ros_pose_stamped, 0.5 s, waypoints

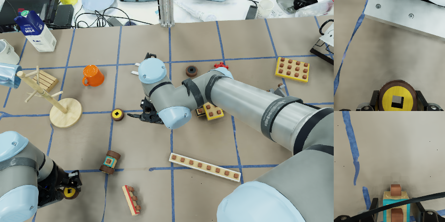R 519 37 20, 0 0 -100, 20 98 0, 49. L 240 343 48, -24 -8 -97, -31 95 0, 52. Camera 177 -20 802, 42 4 -91, -2 -100 -5
right_pose: {position: {x: 0.5192, y: 0.0373, z: 0.0197}, orientation: {x: -0.101, y: -0.995, z: 0.000, w: 0.001}}
right_gripper: {position: 0.0492}
left_pose: {position: {x: 0.2403, y: 0.3431, z: 0.0484}, orientation: {x: 0.156, y: -0.979, z: 0.020, w: 0.128}}
left_gripper: {position: 0.0519}

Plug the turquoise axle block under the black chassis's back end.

right_pose: {position: {x: 0.5191, y: 0.0372, z: 0.0181}, orientation: {x: -0.101, y: -0.995, z: 0.001, w: 0.001}}
right_gripper: {position: 0.0088}
left_pose: {position: {x: 0.2403, y: 0.3431, z: 0.0483}, orientation: {x: 0.156, y: -0.979, z: 0.020, w: 0.128}}
left_gripper: {position: 0.0117}
